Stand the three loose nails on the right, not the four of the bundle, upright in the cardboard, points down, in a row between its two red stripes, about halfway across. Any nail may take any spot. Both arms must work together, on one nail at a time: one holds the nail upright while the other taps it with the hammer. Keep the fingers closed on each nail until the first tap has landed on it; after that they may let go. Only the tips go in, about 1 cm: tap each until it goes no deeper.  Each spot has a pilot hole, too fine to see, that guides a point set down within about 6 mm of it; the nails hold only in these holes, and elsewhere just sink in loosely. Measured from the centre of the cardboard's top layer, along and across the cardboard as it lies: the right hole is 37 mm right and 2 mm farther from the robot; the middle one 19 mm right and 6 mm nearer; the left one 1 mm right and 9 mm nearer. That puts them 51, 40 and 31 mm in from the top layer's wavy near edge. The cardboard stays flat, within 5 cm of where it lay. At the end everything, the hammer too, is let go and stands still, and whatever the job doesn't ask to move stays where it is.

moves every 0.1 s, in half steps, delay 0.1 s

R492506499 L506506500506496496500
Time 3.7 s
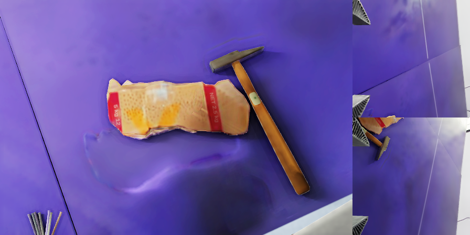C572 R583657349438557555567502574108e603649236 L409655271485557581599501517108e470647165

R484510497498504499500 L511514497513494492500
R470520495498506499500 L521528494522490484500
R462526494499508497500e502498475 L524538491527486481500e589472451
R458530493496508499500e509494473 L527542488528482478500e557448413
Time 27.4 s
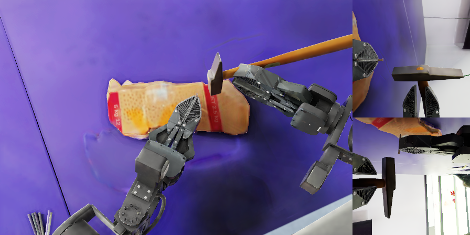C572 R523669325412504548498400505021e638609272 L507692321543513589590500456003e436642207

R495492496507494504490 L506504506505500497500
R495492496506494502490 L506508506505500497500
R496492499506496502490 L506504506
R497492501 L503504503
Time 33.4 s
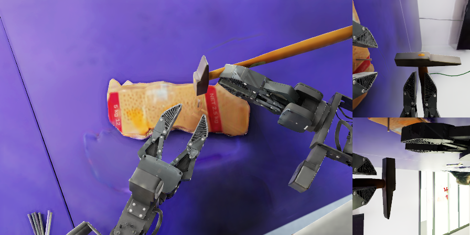C572 R517668324410500544500400500021e636615271 L505690315543508590590500457044e435643201

hold
hold
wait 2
L482492490497500501500
L467484479495500503500
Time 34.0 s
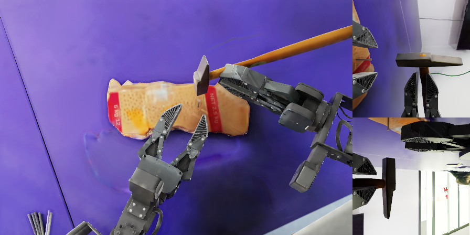C572 R517667324410500544500400500021e636614271 L505690315543508590590500457044e434642200

L449494469483494507500
L446502466472490510500
L447502462467490510500
L446498464469490511500
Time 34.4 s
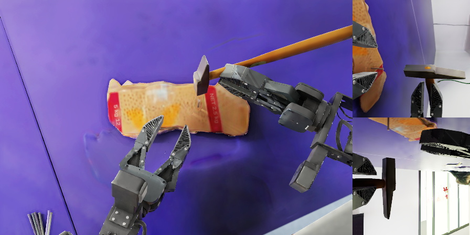C572 R517667324410500544500400500021e636614271 L495691308538525589592498462044e424635194

L446498466469490513500
L444498465469490513500e465456472
L445498468471492512500e470460476
L444502465469490511500
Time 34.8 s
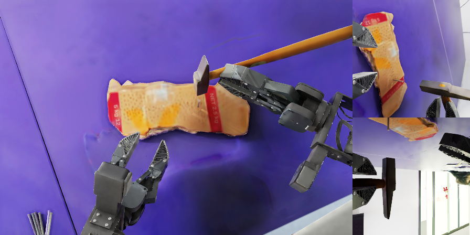C572 R517667324410500544500400500021e636614271 L484692300528549583595497469044e416625190

L441502466469490513500
L442496471470490514500
L440498470470490514500
L442498471470490514500
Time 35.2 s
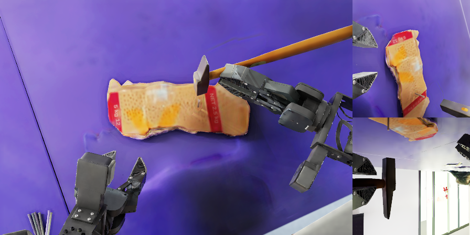C572 R517667324410500544500400500021e636614271 L474694292518570569597498477044e411618189

L440500472470490514500
L440500472470490514500
L436500471470488514500e497496516
L435502473470488514500e500500519
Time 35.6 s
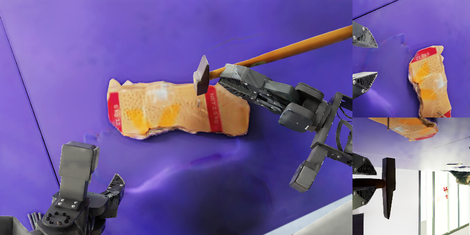C572 R517667324410500544500400500021e636614271 L463696283507585552599502484044e408614192

L440504472470488514500
L440504472469490513500
L440502472469490513500
L437502473470488514500
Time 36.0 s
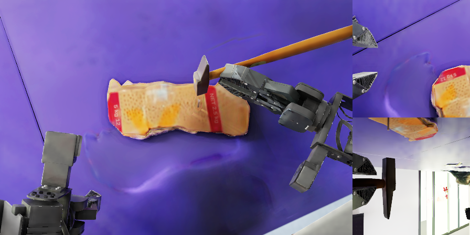C572 R517667324410500544500400500021e636614271 L451697276496595530599508490044e408614197

L442506471471488512500
L448506473474490510500
L459504483480494508500
L472512489487496506500
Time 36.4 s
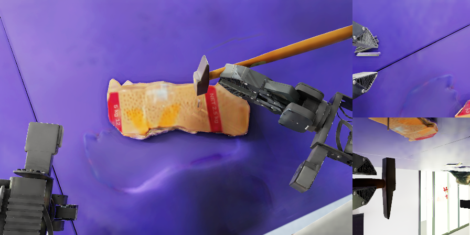C572 R517667324410500544500400500021e636614271 L441698269487599508599514495044e408614204

L478518491492496504500
L482518490495498503500
L484514491495498503500
L488512492
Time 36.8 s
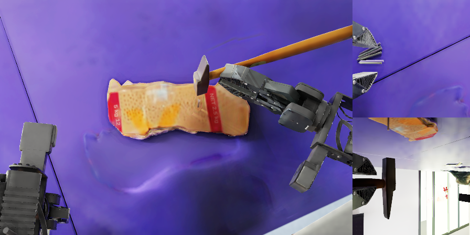C572 R517667324410500544500400500021e636614271 L438701268485599504599516496044e409614205

L490512493e496488507
L489510494497498503500e494486506
L485506495
L488506498497498501500
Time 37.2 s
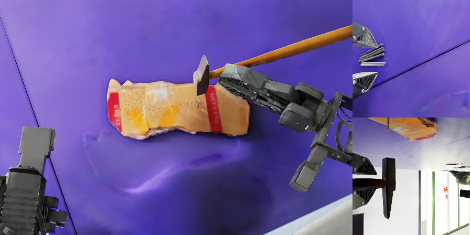C572 R517667324410500544500400500021e636614271 L436703266484599502599516496044e408613206

L489506496
L492504499
L494502500
L494500498
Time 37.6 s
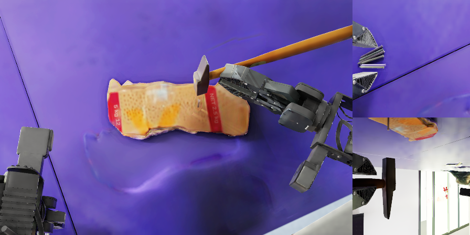C572 R517667324410500544500400500021e636614271 L435704266484599501599516496044e408612206

L496500499
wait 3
L483504501
L470514501
L476516503
L491518501
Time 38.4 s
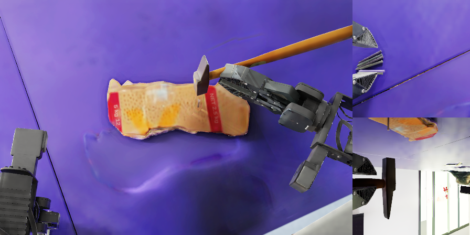C572 R517667324410500544500400500021e636614271 L432705266483599501599517496044e408612206

L500516500
L503510499
L505504497
L509502499
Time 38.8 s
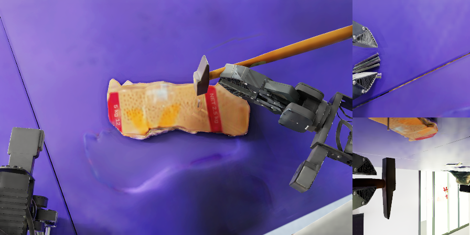C572 R517667324410500544500400500021e636614271 L431706266483599502599517496045e408612206

L511500504
L511502510
L506502521
L501502530
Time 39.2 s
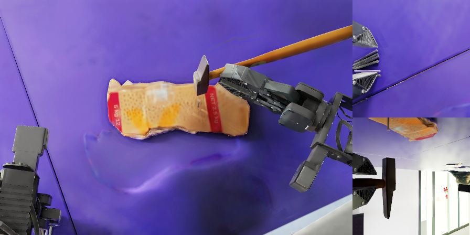C572 R517667324410500544500400500021e636614271 L432707268483599501599517496045e409613208

L502502534
L504504535
L502504534
L502504532
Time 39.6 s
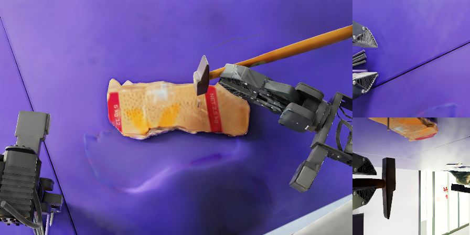C572 R517667324410500544500400500021e636614271 L433707274484599501599516496045e411614213

L500492519499500502476
L501484504499500502476
L509488497499502491481
L516494495499502485493
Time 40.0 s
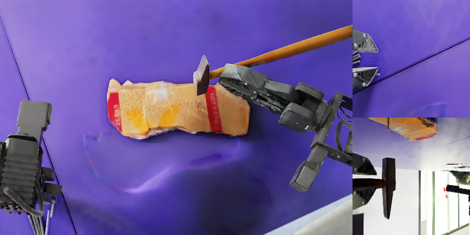C572 R517667324410500544500400500021e636614271 L433705277484599500599516496025e411614216

L514496496500500487500
L507496498500498494500
L508498496500500494500
L512502495501500492500
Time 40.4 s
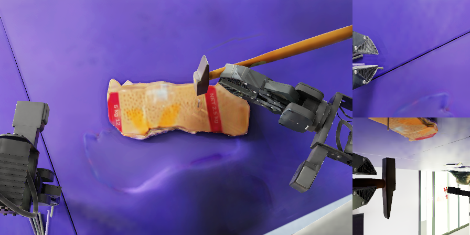C572 R517667324410500544500400500021e636614271 L436705276493600500600507496021e411613215

L510504495501500492500
L513506494499500491500e494490498
L513506494499500491500e494490498
L504506499
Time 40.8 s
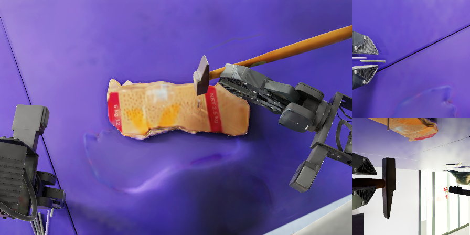C572 R517667324410500544500400500021e636614271 L439706274499600499600501496021e410613214

hold
L502504501
L502508501
L502510501
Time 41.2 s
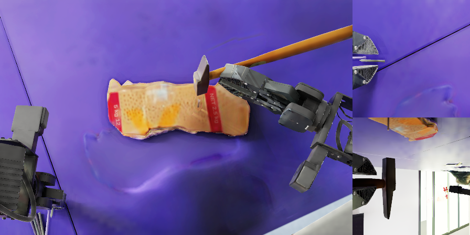C572 R517667324410500544500400500021e636614271 L438706274499600500600501496021e410612214

L500500500
L500500500
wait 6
L501498503500504500500
L503498503501506498500
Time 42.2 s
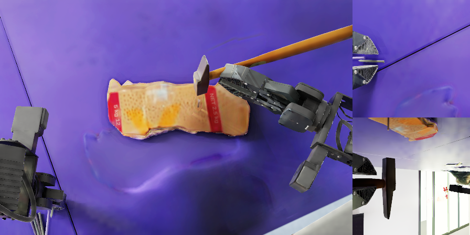C572 R517667324410500544500400500021e636614271 L438707274499600499600501495021e410613214

L505498504
L501502503
hold
L502504501
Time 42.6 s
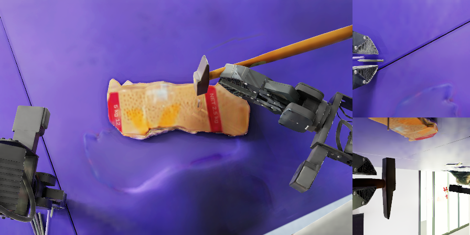C572 R517667324410500544500400500021e636614271 L439707275500600500600500494021e410613215

L503504499
L503504499
L503504499e496490505
L503504499e496490505
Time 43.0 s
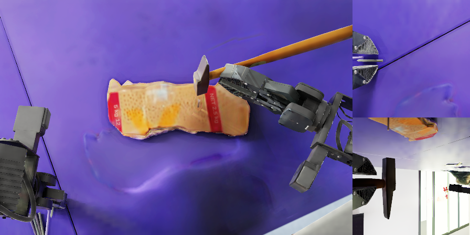C572 R517667324410500544500400500021e636614271 L439708275500600500600500493021e410613215

L498502499499500502479
L499502497499500502479
L503502499500500500486
hold
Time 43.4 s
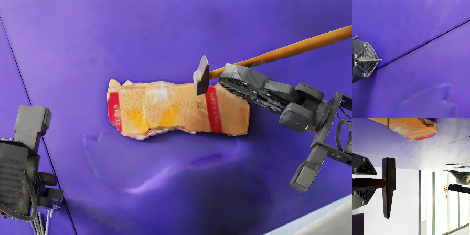C572 R517667324410500544500400500021e636614271 L439708275500600500600500494002e410612215

hold
L500500500
hold
L500498500
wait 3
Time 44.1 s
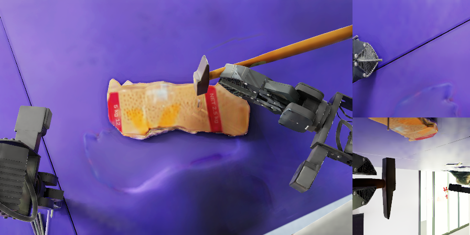C572 R517667324410500544500400500021e636614271 L439708275500600500600500493002e410611215

hold
L501476503502500501508
L503454503
L522446522518504497500
L542450539533508496500
L557458537537510495500
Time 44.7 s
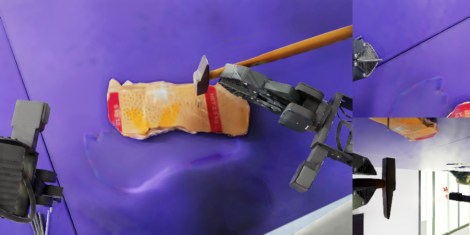C572 R517667324410500544500400500021e636614271 L442700278500600508600500492003e408609212

L562464535538510493500
L540478519523506495500
L539480517520506496500
L547472532531508495500
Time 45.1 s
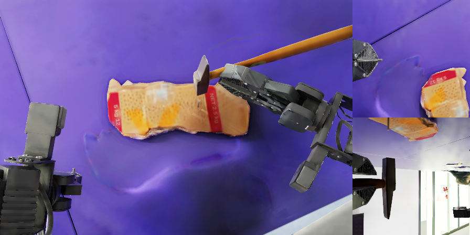C572 R517667324410500544500400500021e636614271 L451694284504595529599500487003e406609204

L538480519520506496500
L539492517521506494500
L550494535530508491500
L565496532531510487500
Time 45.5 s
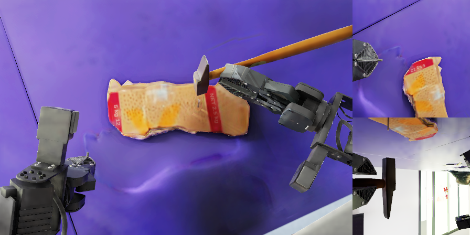C572 R517667324410500544500400500021e636614271 L459690291509588547598500482003e406610200

L566500530531512487500
L564502529533512488500e520536471
L562502528533510488500e524542472
L566502530531510487500
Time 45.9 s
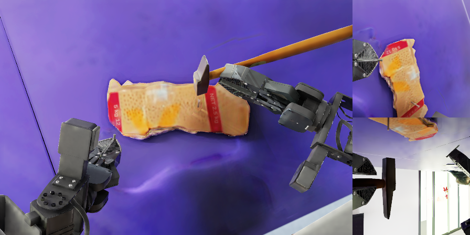C572 R517667324410500544500400500021e636614271 L470689299520572567596498474003e409615195

L565502532531510487500
L564504531531510487500
L564506531531510487500
L561506532531510489500
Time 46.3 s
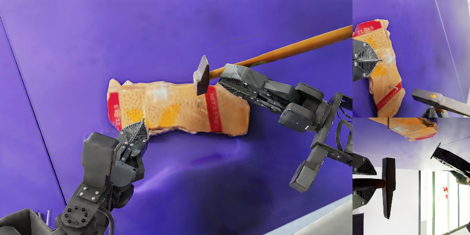C572 R517667324410500544500400500021e636614271 L483687307531551580594497466003e415624193

L561506532531510489500
L557506531531510489500e557558506
L548510526526508490500e559554506
L533512521520504492500
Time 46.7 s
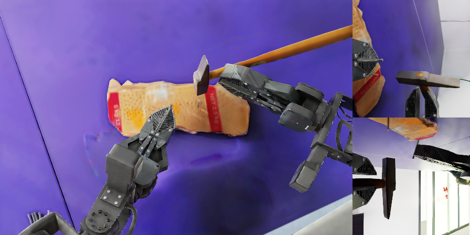C572 R517667324410500544500400500021e636614271 L495687314541528587591499458003e424634195

L524516518514502494500
L518518514513500494500
L516520509510500495500
L513518506506500496500
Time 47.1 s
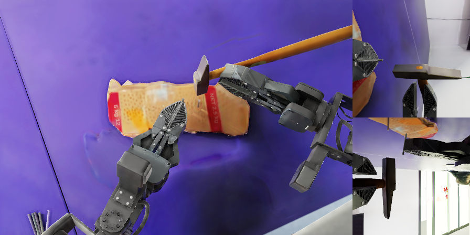C572 R517667324410500544500400500021e636614271 L500689317543516589590500456003e432641198

L510514507505500497500
L511510506505500497500
L509510505505500497500
L509510505505500497500
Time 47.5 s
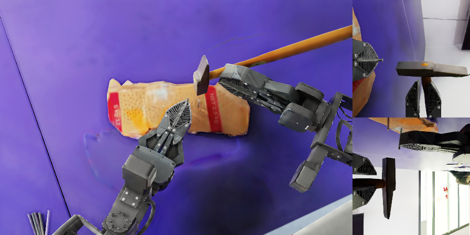C572 R517667324410500544500400500021e636614271 L502691318544511589590500456003e437644200

L508510507505500497500
L505506504
L501504503
hold
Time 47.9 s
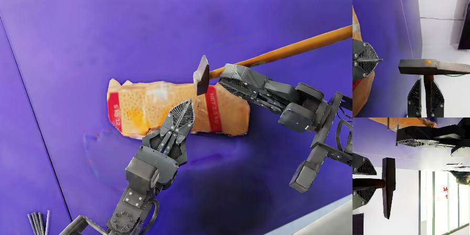C572 R517667324410500544500400500021e636614271 L503693319544508589590500456003e440645201

hold
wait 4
R482518492 L500506500
R465534485 L502510501
R473536487 L500516500
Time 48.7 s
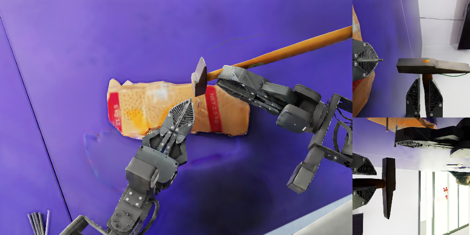C572 R515669323410500544500400499021e635616270 L503693319544508590590500456003e441646201

R490528497 L500518500
R499522502 L498520499
R496518499 L500518500
R496540501 L500512500
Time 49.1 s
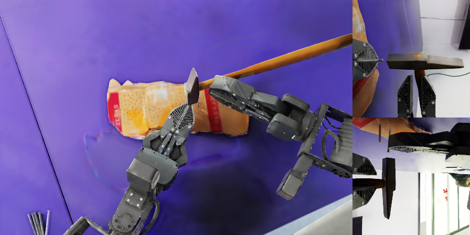C572 R513675322410500544500400500021e632622269 L504696320544508589590500456003e443647202

R497562501 L500510500
R498548499 L500504500
R498522499 L500502500
R503514499 L501502503
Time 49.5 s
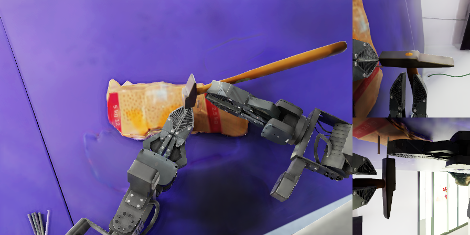C572 R512681322410497544503400499021e629626268 L503699319544509590590500456003e444647203

R504484499
R504454499
R501456498 L499496502502500501514
R498482499 L500496500502500501513
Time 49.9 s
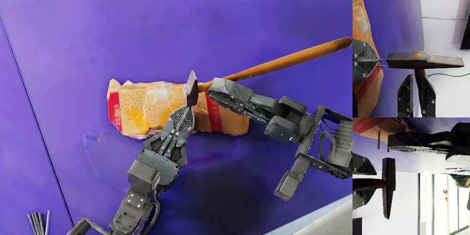C572 R512676322410499544500400500021e631623269 L504699319544508589590500456004e445647203

L499498502500498500510
hold
hold
hold
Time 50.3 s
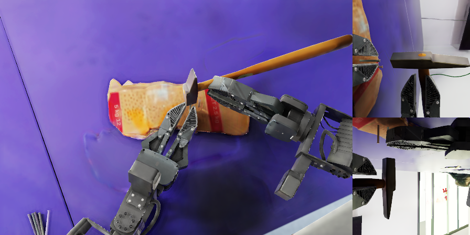C572 R512675322410499544501400500021e632622269 L504699320543508590590500456015e445647203

hold
L495488488
L490472478
R500504500 L484458465500502500530
R500508500 L484450459501502498530
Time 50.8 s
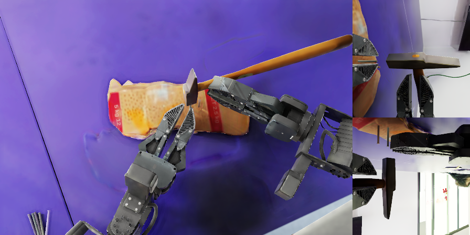C572 R512676322410500544500400500021e631622269 L502695317543508590590500457018e441646200

R500536500 L490468474500500500523e474486464
R499562497 L499490489500500500508e495498482
R499552497
R496496499
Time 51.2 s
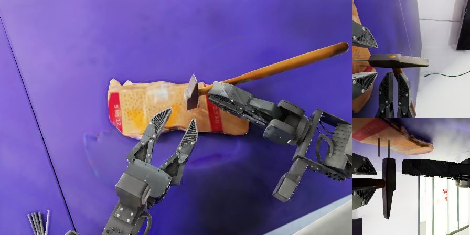C572 R512682322410498544502400499021e629626268 L500690313543508590590500456044e436643194

R503468499
R503494497e507498490
R500532500e484526484
R503540499
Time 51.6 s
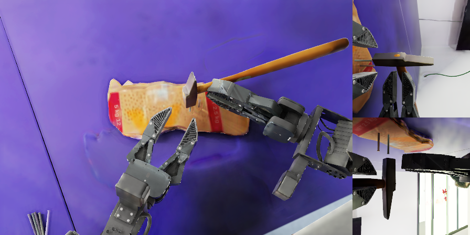C572 R512681322410499544501400499021e629625268 L500690313543508590590500457044e436643194

R500518500
R504490499
R504468499
R503454497
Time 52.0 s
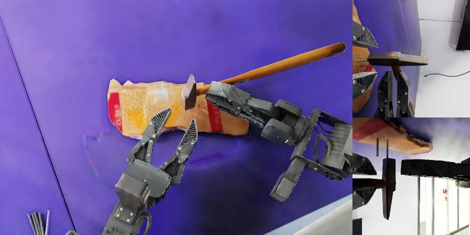C572 R512681322410500544500400500021e629627267 L500690313543508590590500457044e436643194

R499468497
R501476498
R502476501
R499470502
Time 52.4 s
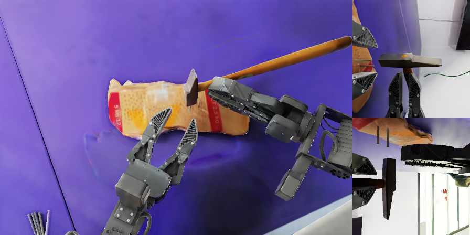C572 R512675322410500544500400500021e632622267 L500690313543508590590500457044e436643194

R500476500
R500482500
R500486500
R500486500
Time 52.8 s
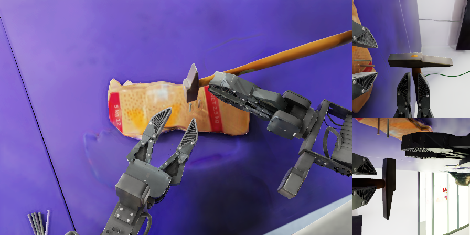C572 R512670322410500544500400500021e634620268 L500690313543508590590500457044e436643194

R500486500
R500488500
R500488500
R500492500
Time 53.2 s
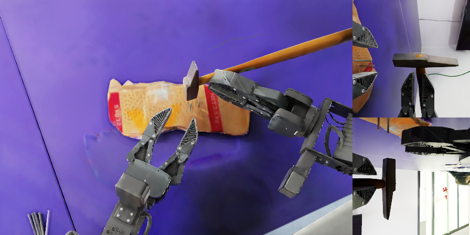C572 R512668322410500544500400500021e634619268 L500690313543508590590500457044e436643194

R500496500
hold
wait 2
L485494489496500501500
L468488477493498502500
